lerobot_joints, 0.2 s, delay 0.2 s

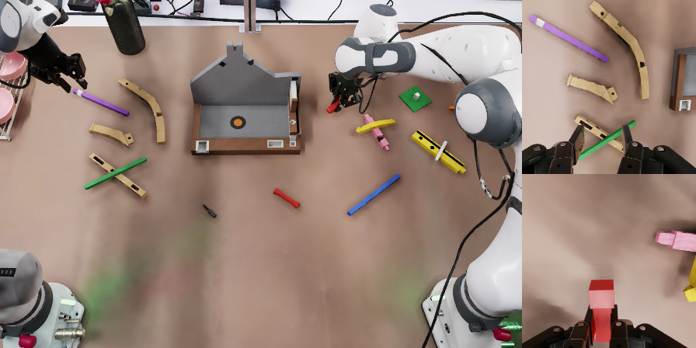R joints 12 39 9 -97 8 133 72, 605 -261 48, -13 17 -98, -84 -54 1, 18. L joints 0 -4 -3 -126 -17 122 6, 517 458 261, 0 -25 -97, 2 -97 25, 44. Camera -188 0 1147, 45 -2 -89, -1 -100 1
{"right_j1.pos": 12.4, "right_j2.pos": 39.0, "right_j3.pos": 8.6, "right_j4.pos": -97.3, "right_j5.pos": 8.1, "right_j6.pos": 132.7, "right_j7.pos": 71.6, "right_grip.pos": 21, "left_j1.pos": 0.4, "left_j2.pos": -3.8, "left_j3.pos": -3.1, "left_j4.pos": -126.2, "left_j5.pos": -16.9, "left_j6.pos": 122.2, "left_j7.pos": 5.6, "left_grip.pos": 50}

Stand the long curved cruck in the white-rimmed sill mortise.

{"right_j1.pos": 13.6, "right_j2.pos": 42.4, "right_j3.pos": 7.7, "right_j4.pos": -95.0, "right_j5.pos": 7.7, "right_j6.pos": 134.7, "right_j7.pos": 73.9, "right_grip.pos": 0, "left_j1.pos": 0.4, "left_j2.pos": -3.8, "left_j3.pos": -3.1, "left_j4.pos": -126.2, "left_j5.pos": -16.9, "left_j6.pos": 122.2, "left_j7.pos": 5.6, "left_grip.pos": 51}
